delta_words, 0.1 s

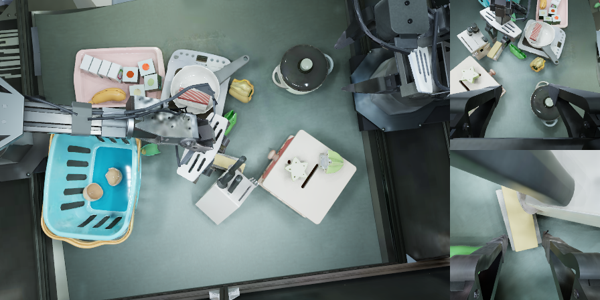R -19 744 26, 18 96 -19, -51 -7 -86, 39. L 193 484 166, -63 77 -9, -14 0 99, 62. Camera 774, 0 100 7, 100 0 0

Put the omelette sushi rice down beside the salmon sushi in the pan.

R left 23 up 10 away 15 cw 1 close 39 L right 0 tipaway 0 open 1
